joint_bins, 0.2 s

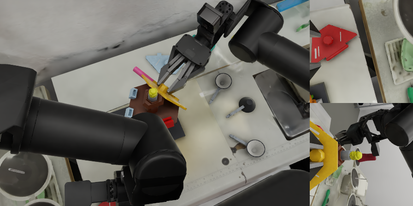R joints -38 -39 46 -80 -39 -8 89, 382 -84 201, -44 88 -19, 89 46 4, 22. L joints 81 172 59 -124 -58 -75 -44, 210 108 94, 12 23 -97, 96 -29 5, 43. Camera 148 47 799, 32 -14 -94, -39 -92 0

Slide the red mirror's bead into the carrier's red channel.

128 128 128 128 128 128 128 0 136 143 117 127 122 127 120 104
